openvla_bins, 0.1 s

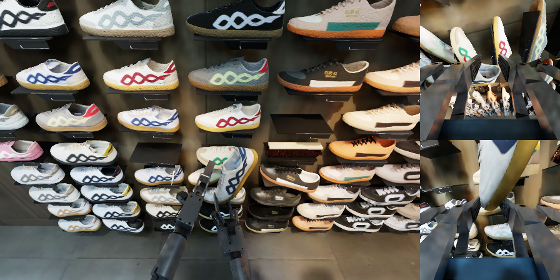R 42 228 807, -18 -66 73, 97 -2 23, 36. L -1 94 641, 31 -57 76, 21 -74 -64, 36. Base. Camera 810, 0 -75 -66

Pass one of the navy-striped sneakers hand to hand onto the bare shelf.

137 116 119 125 119 141 0 120 138 129 130 121 138 102 128 128 128
